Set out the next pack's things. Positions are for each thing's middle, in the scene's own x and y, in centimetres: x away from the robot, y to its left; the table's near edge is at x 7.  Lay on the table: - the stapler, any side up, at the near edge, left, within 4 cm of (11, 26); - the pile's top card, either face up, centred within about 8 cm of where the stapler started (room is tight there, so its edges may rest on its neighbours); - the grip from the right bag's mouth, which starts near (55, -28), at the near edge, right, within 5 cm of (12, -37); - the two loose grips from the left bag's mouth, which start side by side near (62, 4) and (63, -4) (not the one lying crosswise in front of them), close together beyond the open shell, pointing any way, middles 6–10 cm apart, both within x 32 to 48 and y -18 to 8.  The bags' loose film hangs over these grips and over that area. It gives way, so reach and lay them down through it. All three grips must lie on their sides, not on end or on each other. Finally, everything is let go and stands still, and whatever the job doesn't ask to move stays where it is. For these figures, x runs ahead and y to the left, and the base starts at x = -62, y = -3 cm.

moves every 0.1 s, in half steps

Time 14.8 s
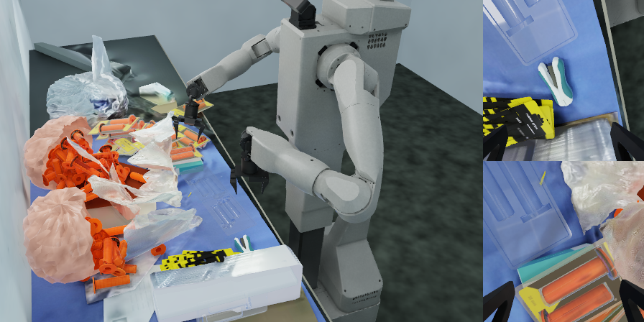C534 R439784706483592464402482500089e524720802 L505773598500600496600500499089e580721522 E500544

B520503500
B520503500
B520503500
B520503500
B519503500
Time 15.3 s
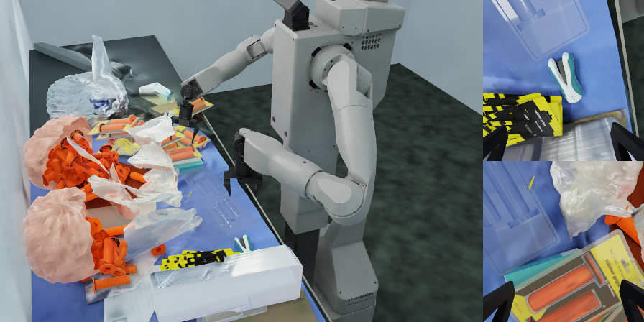C534 R433784704483592464402482500089e518720800 L500773595500600496600500499089e574721519 E500544

B519503500
B519503500
B520503500
B520503500
B520503500
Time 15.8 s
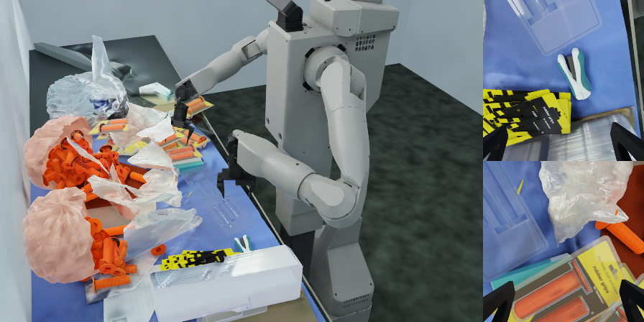C534 R427784701483592464402482500089e513720797 L494773592500600496600500499089e569721516 E500544

B520503500
B515502500
B510502500
B505501500
hold
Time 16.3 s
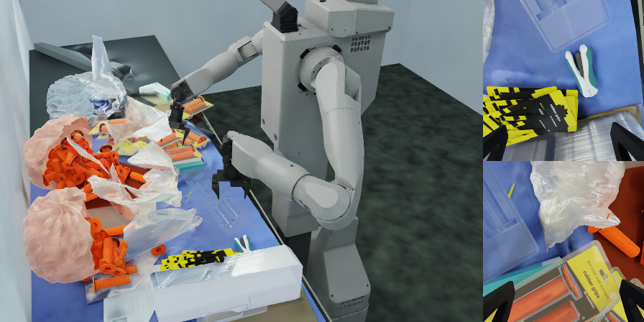C534 R424784699483592464402482500089e509720796 L490773591500600496600500499089e565721515 E500547

hold
E500608
E500608
E500565
E500511
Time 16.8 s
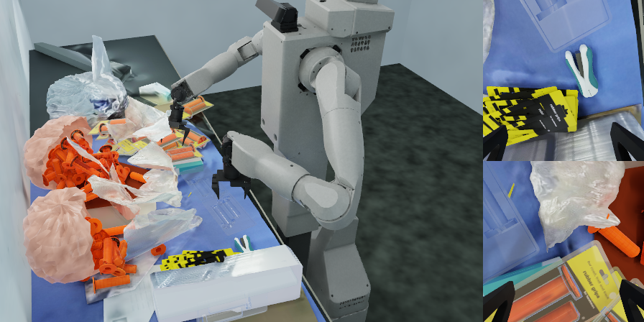C534 R424784699483592464402482500089e508720795 L490773591500600496600500499089e565721515 E500566

hold
hold
R472510501500486506494 L509524493500494500500
R444520502502474513494 L518548485502486501500
R417524507504468518486 L537582475503476497488
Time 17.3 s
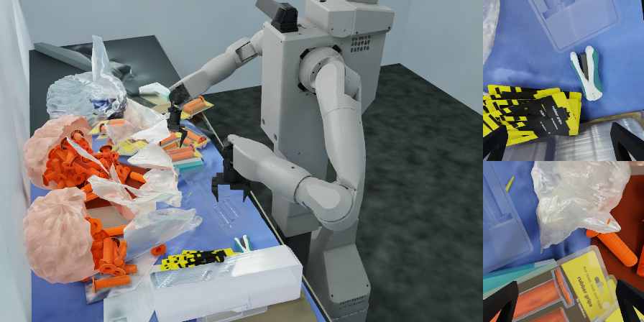C534 R419788699484591462403478487080e506721794 L490778589497600497600503505086e568722515 E500566

R430508505501480515490 L536564481502482494488
R428508500500476517495 L538572477500480494494
R454510499502480511500 L519542488501488498500
R439522499502476513491 L528564480501482498493
R415524502502466520490 L541588474503476497493
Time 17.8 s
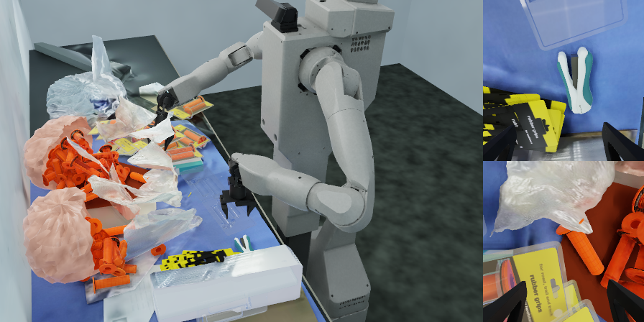C534 R405792700482589459412466466065e499725788 L495792585498600499598502520072e578725517 E500566

R401528503503464522486 L544594471503474497490e575532527
R406522501503466520492 L552594474502474494495e574534530
R431512497501474515493 L540576482501480496495e561532530
R450506497500484511500 L536564487501484496500e552528527
R473502499501492504500 L529544497503490497500e531518520
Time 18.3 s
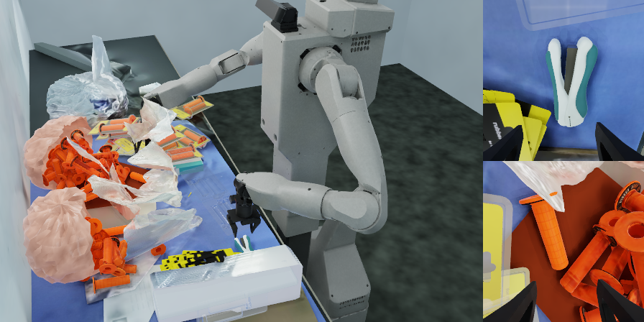C534 R388797700480588456428456446051e491730780 L502807579499600499594501534063e590730521 E500566

R491502501 L521522507
L506502506
L496496499
L496498499
hold
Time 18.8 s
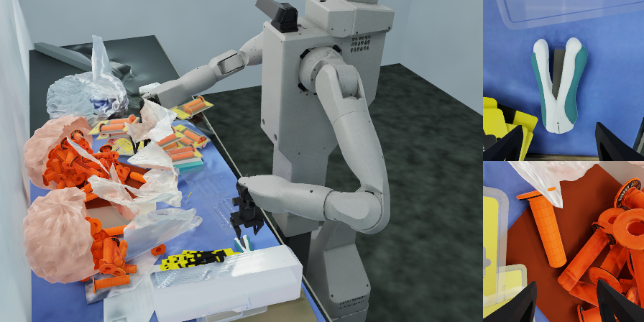C534 R387797700480588457428457445051e489730778 L504809580501600500594499535063e592731522 E500566

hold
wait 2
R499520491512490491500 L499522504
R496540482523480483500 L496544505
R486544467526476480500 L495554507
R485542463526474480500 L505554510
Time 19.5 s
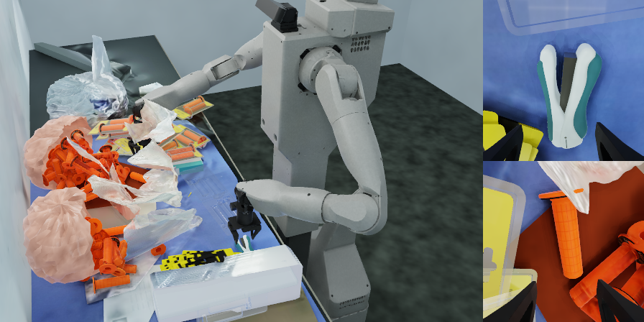C534 R388806699497595470433476430051e482734769 L502815580499600500594501535063e591734525 E500566

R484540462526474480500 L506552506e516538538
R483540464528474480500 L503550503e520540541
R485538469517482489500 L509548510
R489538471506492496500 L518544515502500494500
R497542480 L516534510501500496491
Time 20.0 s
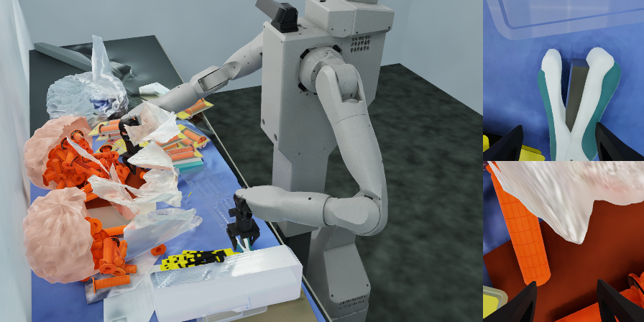C534 R385816690511598486444495418051e471738751 L500821579499600499593502536061e594740530 E500566

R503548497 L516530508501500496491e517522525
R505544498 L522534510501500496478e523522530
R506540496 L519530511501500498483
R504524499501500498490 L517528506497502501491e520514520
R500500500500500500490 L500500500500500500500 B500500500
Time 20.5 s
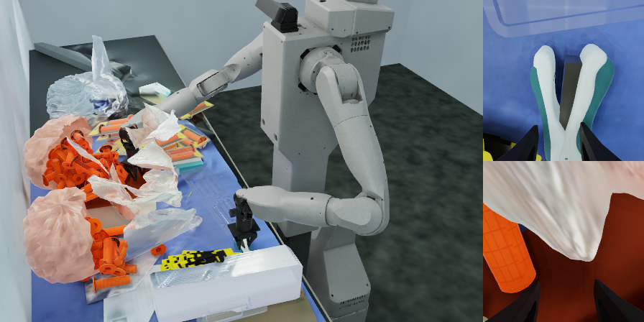C534 R385824690512599487443496418043e471740747 L501822579499600499593501536036e596742533 E500566

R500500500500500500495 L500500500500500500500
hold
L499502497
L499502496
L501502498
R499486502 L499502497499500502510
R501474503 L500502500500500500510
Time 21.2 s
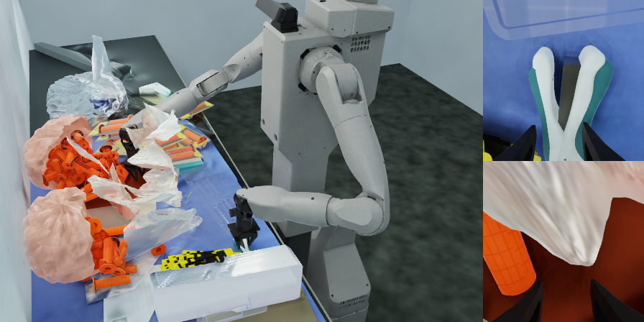C534 R385823689512598487444496417040e471740747 L501821579499600500593501536042e597743534 E500566

R504466506501500496500 L503502499500500500528
R507464515503500492500 L504502499501500498523e512514519
R508470520504500489500 L511504504501500498513e518518526
R506474519504498489500 L515510516
R502476511503498492500 L517510517
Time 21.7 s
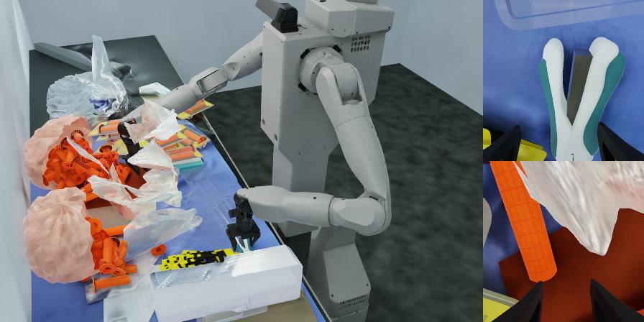C534 R388817692520597490445503417040e470738748 L500821578497600498593503537066e599745536 E500566

R501486509504494489500 L514516514
R507498511507490481500 L515520512e517524534
R502502507506492483500 L515522512502502494500e519528541
R504504495504492484500e471482475 L516528514
R508508495504490484500e469478474 L514532514
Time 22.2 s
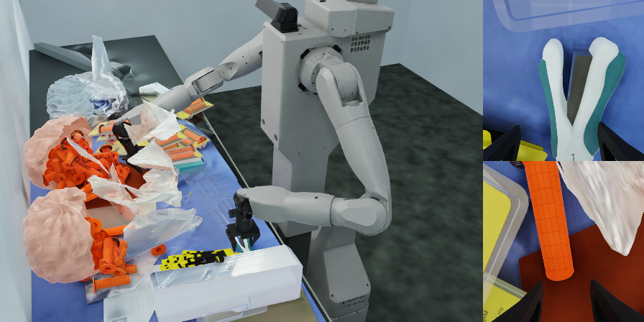C534 R391818695535594496452515413040e466736744 L500821578498600498593503536066e600748540 E500566

R499502502505492485500 L515534512
R490494505503498492500 L515532512e516518531
R494496498 L516532510e515518529
L516532514
L513532511
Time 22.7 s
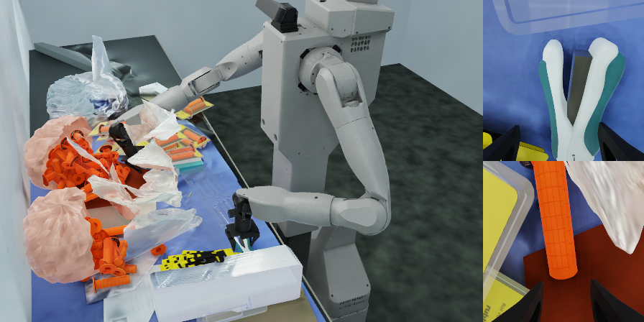C534 R390817696539592499454518413040e463734740 L500821578499600498593502535067e601749542 E500566

R500500500 L500500500500500500500 B500500500
L500500500 B500500500
L504496501
L502494501
L504496501
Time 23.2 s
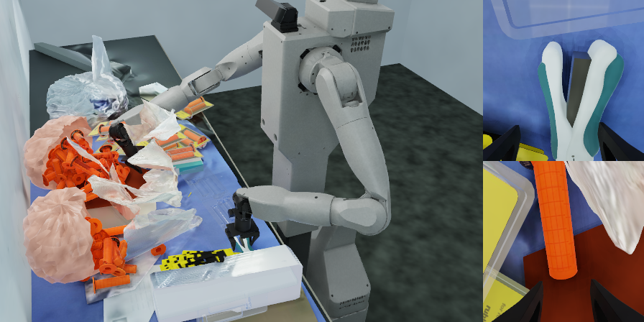C534 R390817696539592499454518413040e463734740 L499821579498600498594502535067e601749542 E500566

hold
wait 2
R506508500506496496500 L504486499
R513518500513494494500 L506474502
R517524500515492493505 L513480507503500497510
R515520488513492492505e482488474 L517494506503500497510e520508520
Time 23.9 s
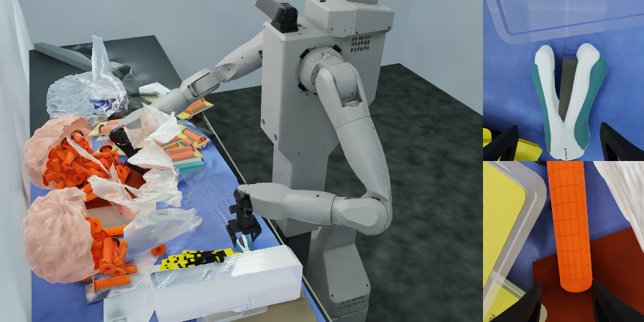C534 R394822698544589508459528413043e462735737 L501818580500600500594501535073e601749542 E500566

R510516489511492493500e478480479 L514512503501500496506e520518533
R499508496510496497500 L509524510
R494504498507496498500 L507526517
R503510499508496496500 L499518502
R506512502508496496500e486486491 L497512497e510516527
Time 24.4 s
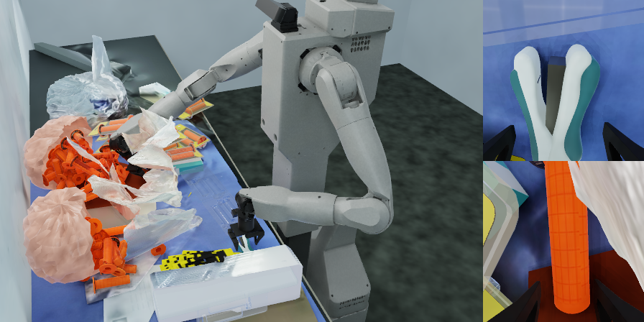C534 R396825698547586517465536414044e459733732 L503823580501600500594499535076e604752547 E500566

R503506497503498499492e485480499 L496512499e512518532
R493494495499500502493 L499516508
R496496501 L503518510
L500510500
R499500502500500500480e488482504 Le508508520
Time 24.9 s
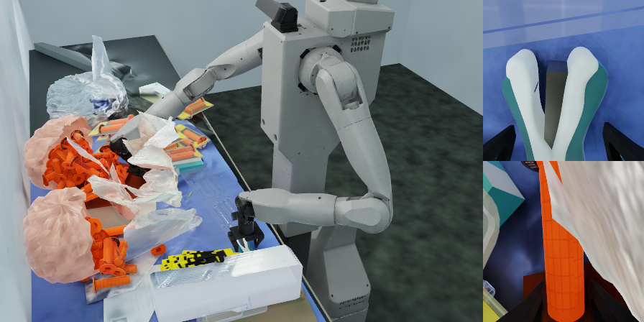C534 R396826696547586518466537413033e457731732 L503826580501600500594499535076e605754551 E500566

R497500501500500500480e485478505 Le509510522
R492494499499502502489 L501498504
R496494501501502503489 L502500505
R505502504502500501489
R503502503 L499496497
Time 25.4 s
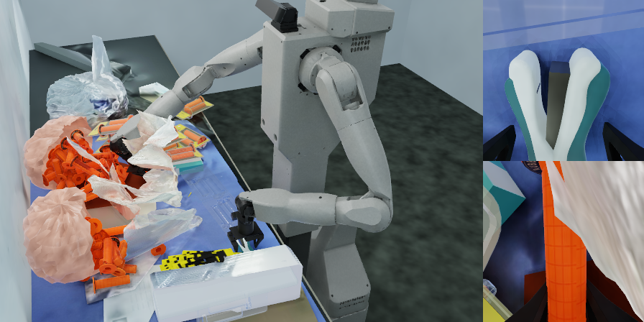C534 R396826697547587518466537414029e456729732 L503826581501600500593499536076e606756554 E500566

Re489482502 Le506506513
Re489484500 Le506506513
R493494495
R497496501 L501502504
R504502506
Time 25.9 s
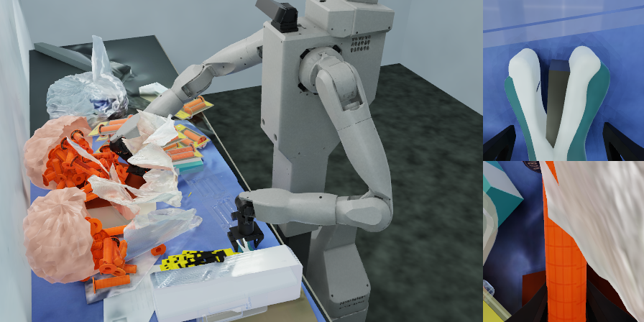C534 R396825696547587517465536413029e455727733 L503826581501600500593499535076e606756555 E500566

R503502503
hold
hold
hold
hold
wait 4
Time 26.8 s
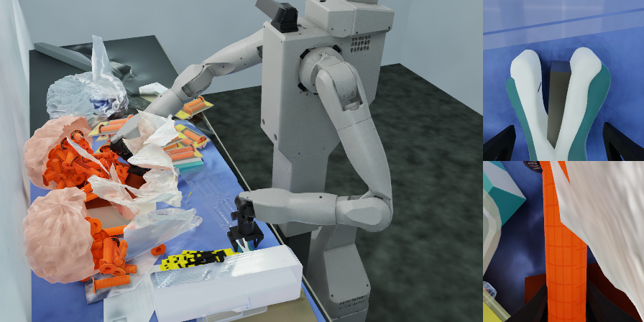C534 R396826697547586518466537413029e455727733 L503826581501600500593499535076e606756555 E500566

R507496486 L500498500500500500489
R516492472 L499498502500500500489
R522488463 L502500501500500500465
R521488465 L503500499500500500472
R520488467e490482505 L500500500500500500484
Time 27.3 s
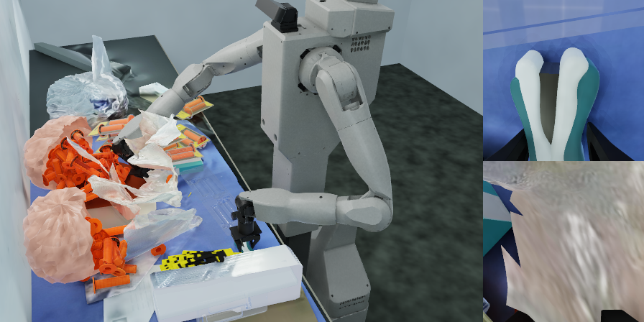C534 R400824690547586518466536413029e455726735 L503826581501600500594499535048e607756555 E500566

R519484471498500499490e487476508 L499500502500500500489e504506512
R507466473488502504490 L499500502500500500489e505506515
R501450473478504509490 L499500502502500501489
R502442488477504511490 L513482505
R504442501481502510490 L526462505
